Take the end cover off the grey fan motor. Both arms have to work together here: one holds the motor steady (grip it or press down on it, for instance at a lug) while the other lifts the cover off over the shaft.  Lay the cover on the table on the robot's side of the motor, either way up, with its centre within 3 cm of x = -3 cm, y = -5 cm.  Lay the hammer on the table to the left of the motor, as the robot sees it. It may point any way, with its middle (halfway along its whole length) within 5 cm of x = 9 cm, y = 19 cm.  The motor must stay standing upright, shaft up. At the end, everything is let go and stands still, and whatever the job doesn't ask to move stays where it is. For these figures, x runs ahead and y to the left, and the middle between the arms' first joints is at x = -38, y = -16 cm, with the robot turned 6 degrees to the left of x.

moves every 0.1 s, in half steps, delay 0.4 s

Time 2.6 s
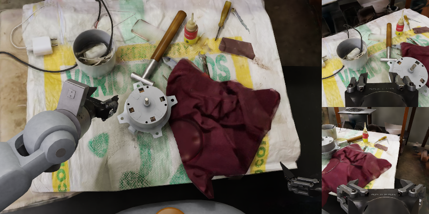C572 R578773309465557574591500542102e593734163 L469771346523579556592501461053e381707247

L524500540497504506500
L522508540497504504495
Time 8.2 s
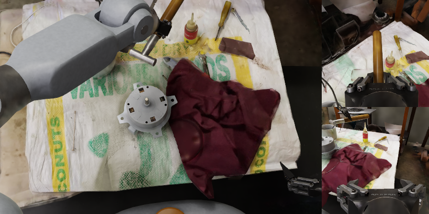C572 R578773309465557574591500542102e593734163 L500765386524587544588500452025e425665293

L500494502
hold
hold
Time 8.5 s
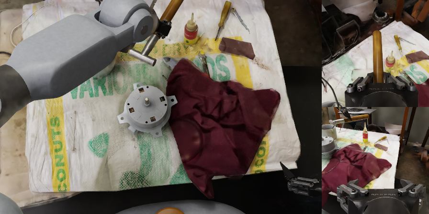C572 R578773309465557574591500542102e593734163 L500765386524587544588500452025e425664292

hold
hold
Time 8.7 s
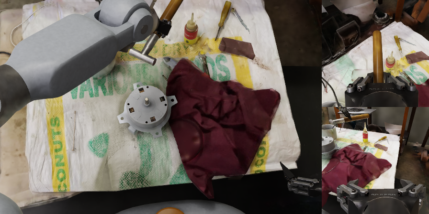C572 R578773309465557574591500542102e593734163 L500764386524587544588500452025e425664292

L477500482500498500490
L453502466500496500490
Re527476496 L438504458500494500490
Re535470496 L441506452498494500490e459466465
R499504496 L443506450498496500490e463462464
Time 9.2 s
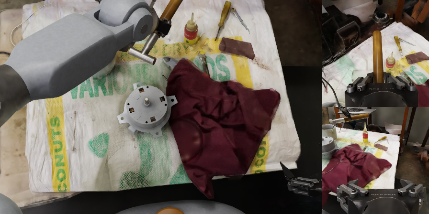C572 R578773309465557574591500542102e593734163 L499764386524586544588500452025e423664291

L462502470
R493500503500500500500 L460506471500496502490
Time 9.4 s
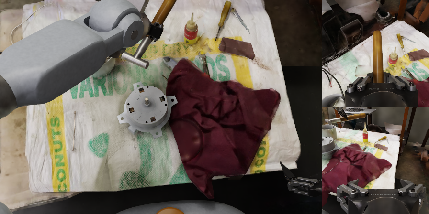C572 R578772309465557575591501542102e594732163 L492764382523586545589500455025e418662288

R489498504498498498500e545474507 L453504462
R485496506496496497500e555470511 L437506453498494500490e460476457
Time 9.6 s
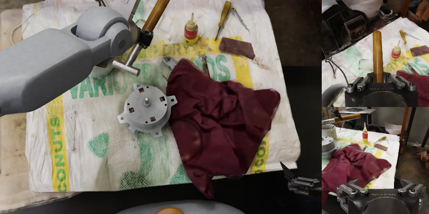C572 R578773309465558574590500543102e596731162 L487764377523586545590499456025e414659285

R488500500496496497500 L462504470e484474475
R485500504498496498500 L462504470500498502490
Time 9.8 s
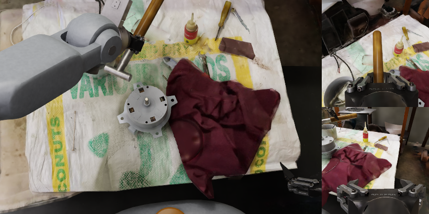C572 R578773309465558574591500542102e597730163 L484764375522586546590500457025e411658282

R481500505497494495500 L449504463500496502490
R476496508497494495500e557478525 L435506453500494500490
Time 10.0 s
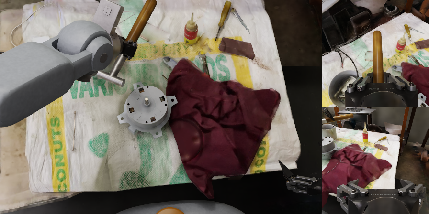C572 R577772309465559573590500543102e600729164 L477765371521586546591499459025e408656279

R483494507e554470519 L464504470
R478502500496494497500 L464504470498496500490e482486473
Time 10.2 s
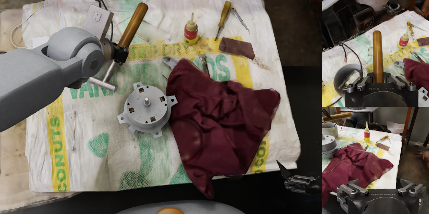C572 R576773309465560572590500544102e603728165 L474764368521586546591500460025e405654275

R473502504495492495500 L453502464e476484462
R468496511495490495500e561484546 L434504457500494502490
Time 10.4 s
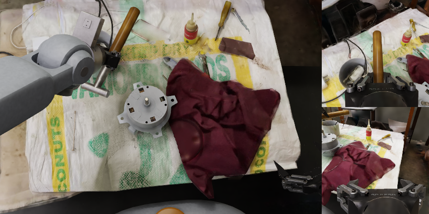C572 R574772311465561571589499546102e607727166 L467765364519586547592500462025e401654272

R478494509497494495500e559472536 L460506469
R479498505497494495500 L467506468500496500490
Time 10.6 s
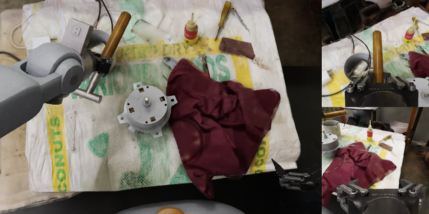C572 R572773311464562569588498547102e611726169 L465765362520586547593499462025e398653268

R471502503495492495500 L453502462500496500490
R466498511495492495500e573464564 L437506453498494500490
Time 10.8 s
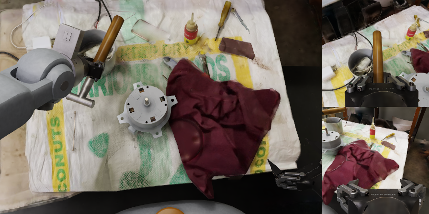C572 R569772312463564567587498550102e615725172 L458765358518586547594500465025e396652264

R476496508496494497500e570450554 L462504470
R478502500495492493500 L464506470500496500490e487492468
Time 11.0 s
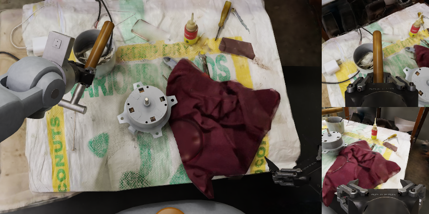C572 R568772312463566566586497551102e619724175 L456765355518586548594500465025e392652260

R475502502493492493500 L453506462500496500490e481494454
R465498506495490493500 L437508453498494502490
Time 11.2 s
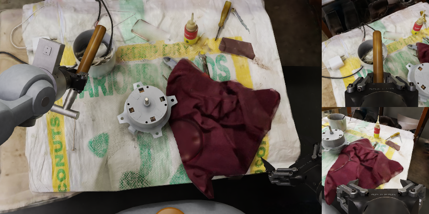C572 R565771314463567564585497552102e624722180 L449765351516586548595500467025e389653255

R479502503497494495500 L462506470
R478504500494494497500e540454563 L466510472500496500490
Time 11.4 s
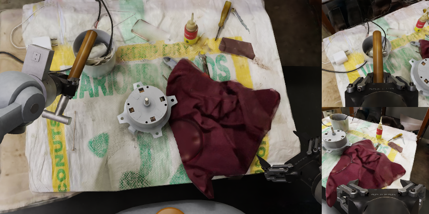C572 R564772314463569562584496554102e631718186 L446765349516586548595500468025e387653250

R473502504493494495500e549444587 L453516464500494500490
R471504505493490491500 L439524454498490500490e477516442
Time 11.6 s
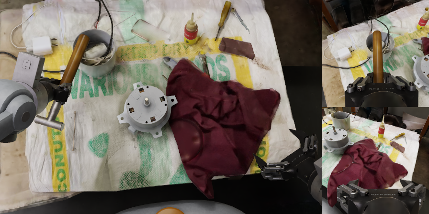C572 R561771315463571560582495557102e635714192 L440766344515586548596500470025e385653246

R480504501497492495500 L466516470e493498470
R481502505497494495500e525450571 L472526475
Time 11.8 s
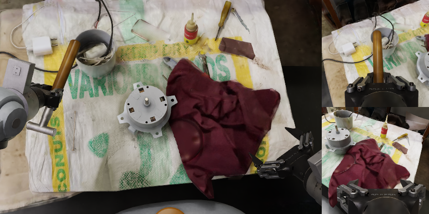C572 R558771315462571559581496558102e640710199 L437766343514586549596501471025e382654241

R477504506493494495500e530430600 L464540472
R473504506493490491500 L453554462
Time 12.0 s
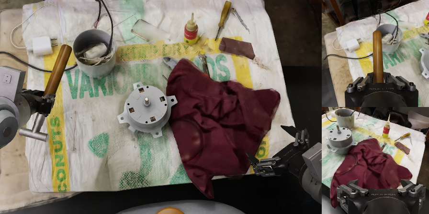C572 R556771316462574556579495561102e643707206 L430768338513586549597500475025e381656237

R472504508493492491500 L468564475
R472502508493492491500 L480572485
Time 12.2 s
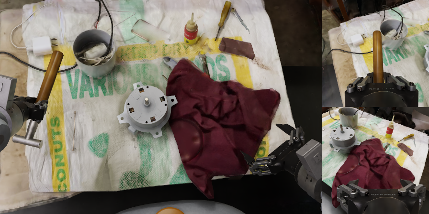C572 R554770317461574555578495562102e646702213 L428769337512586549597501475025e379657233

R474502510493492491500 L486578486
R470504511491490491500 L488572486
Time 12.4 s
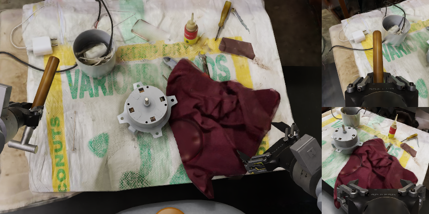C572 R551770318462576552576494565102e648696223 L424775333512586549597501475025e378659231

R466506513492488487500 L490566488
R463504516492488487500 L495550493
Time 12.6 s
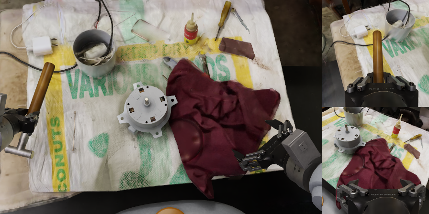C572 R547770318462578549574494567102e649689234 L422781332512586550597500475025e377662231

R459504514490488486500 L499538496
R461502516492488489500 L500518498500500500520
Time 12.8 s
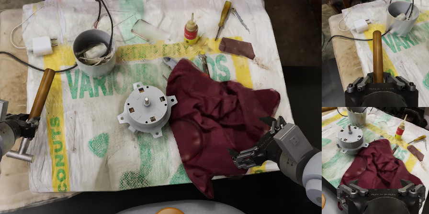C572 R544770319461581545572495570102e647678246 L420788331512586549597500476025e378663234

R459502518492488489500 L500508498498500500520e498510500
R459504514490490488500e417426586 L500504498498500500517
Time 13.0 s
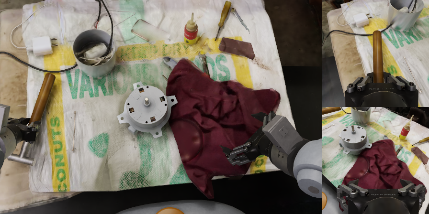C572 R540770321463583541568494573102e642669258 L420793331512586549597500476025e378664237

R457502515492488489500e410422581 L499506494498500500506
R465502519494490487500 L501478492500508500500
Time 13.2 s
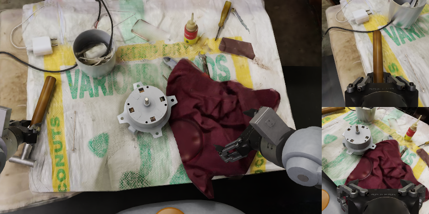C572 R535769322464586537564494576102e637663267 L420795331512586549597500476026e378665238

R465504517494492489500 L501448492500518498500
R472504510495492493500 L502446500502514498500
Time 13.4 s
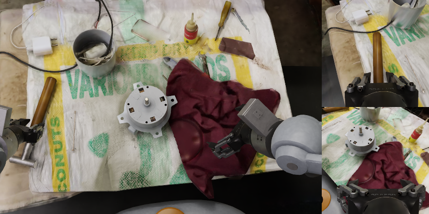C572 R530769323465588532561496579102e630656275 L420794332512586549597500476043e378666238

R470504509493492493500e425454537 L516452501505518497500
R464506512491492491500e404442541 L541452495503530494500e495498469
